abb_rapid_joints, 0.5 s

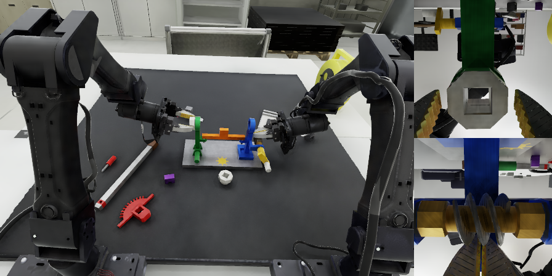R joints -2 127 76 -51 -74 78, 364 -118 97, -1 96 -28, -100 -1 0, 0. L joints 0 117 67 -28 76 -103, 361 87 133, 1 -97 -24, 100 1 -1, 50. Camera -155 38 522, 76 -1 -65, 2 -100 4
T_ROB_R: MoveAbsJ [-1.7,127.0,76.0,-50.6,-73.5,78.1], vmax, fine, tool0;
T_ROB_R: g_MoveTo 0.0;
T_ROB_L: MoveAbsJ [0.4,117.3,67.0,-28.0,75.9,-102.8], vmax, fine, tool0;
T_ROB_L: g_MoveTo 49.6;

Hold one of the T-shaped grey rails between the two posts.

T_ROB_L: MoveAbsJ [4.6,120.1,73.7,-48.7,76.3,-85.2], vmax, fine, tool0;
T_ROB_L: g_MoveTo 50.2;
